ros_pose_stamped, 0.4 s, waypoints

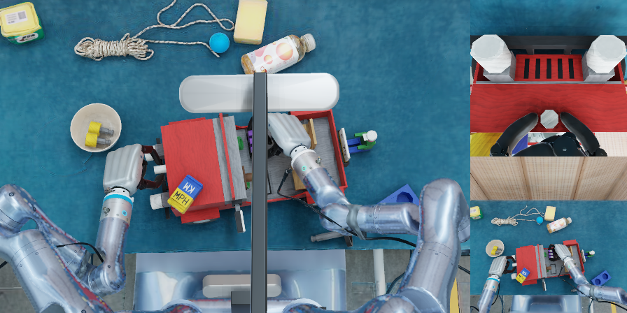R 405 -25 71, -13 90 -42, 99 15 0, 49, tips -35 94 119, -52 131 136, -53 87 95, -55 85 65, -70 83 53. L 328 178 121, 13 -78 -61, 99 16 0, 24, tips 20 101 113, 44 116 137, 38 76 82, 48 75 63, 62 70 51. Camera 49 14 1346, 25 0 -97, 0 -100 0
right_pose: {position: {x: 0.4046, y: -0.0255, z: 0.0714}, orientation: {x: -0.552, y: -0.638, z: -0.349, w: 0.407}}
right_gripper: {position: 0.0490}
right_thumb: {thumb_x: -0.0353, thumb_y: 0.0941, thumb_z: 0.1195}
right_index: {index_x: -0.0523, index_y: 0.1307, index_z: 0.1363}
right_middle: {middle_x: -0.0525, middle_y: 0.0870, middle_z: 0.0951}
right_ring: {ring_x: -0.0551, ring_y: 0.0848, ring_z: 0.0649}
right_little: {little_x: -0.0704, little_y: 0.0827, little_z: 0.0530}
left_pose: {position: {x: 0.3278, y: 0.1780, z: 0.1215}, orientation: {x: 0.582, y: 0.684, z: -0.284, w: 0.336}}
left_gripper: {position: 0.0235}
left_thumb: {thumb_x: 0.0202, thumb_y: 0.1005, thumb_z: 0.1135}
left_index: {index_x: 0.0441, index_y: 0.1161, index_z: 0.1371}
left_middle: {middle_x: 0.0382, middle_y: 0.0760, middle_z: 0.0824}
left_ring: {ring_x: 0.0483, ring_y: 0.0746, ring_z: 0.0633}
left_little: {little_x: 0.0624, little_y: 0.0701, little_z: 0.0512}

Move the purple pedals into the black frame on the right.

right_pose: {position: {x: 0.4049, y: -0.0254, z: 0.0635}, orientation: {x: -0.555, y: -0.638, z: -0.349, w: 0.403}}
right_gripper: {position: 0.0637}
right_thumb: {thumb_x: -0.0360, thumb_y: 0.0930, thumb_z: 0.1209}
right_index: {index_x: -0.0524, index_y: 0.1342, index_z: 0.1368}
left_pose: {position: {x: 0.3291, y: 0.1780, z: 0.1465}, orientation: {x: 0.607, y: 0.665, z: -0.288, w: 0.326}}
left_gripper: {position: 0.0310}
left_ring: {ring_x: 0.0482, ring_y: 0.0747, ring_z: 0.0632}
left_little: {little_x: 0.0623, little_y: 0.0702, little_z: 0.0510}
